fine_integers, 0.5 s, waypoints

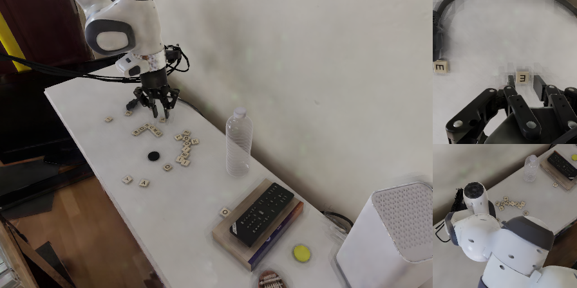R 553 24 27, -2 -1 -100, 58 -82 0, 34. Camera 177 -588 575, 51 50 -70, 69 -73 -3
55311,2431,2697,29932,9510,-258,3352

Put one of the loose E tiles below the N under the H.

55583,2467,1477,29936,9626,-67,3345
